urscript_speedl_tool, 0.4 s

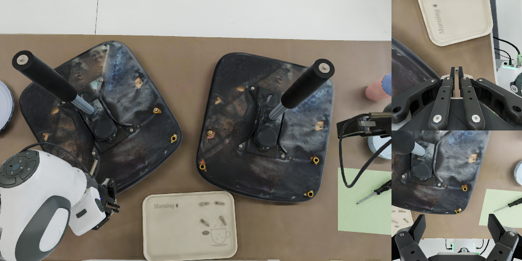R 361 530 75, 2 100 -5, 100 -2 1, 88. L -217 727 -108, 18 93 -32, -20 -28 -94, 9. Camera 874, 1 99 15, 100 -1 0

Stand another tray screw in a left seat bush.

speedl(in_tool([0.000, 0.000, 0.000, 0.00, 0.00, 0.00]), a=5) # right
rq_move(0) # right
speedl(in_tool([-0.132, -0.001, -0.046, 0.06, 0.58, 0.38]), a=5) # left
rq_move(254) # left
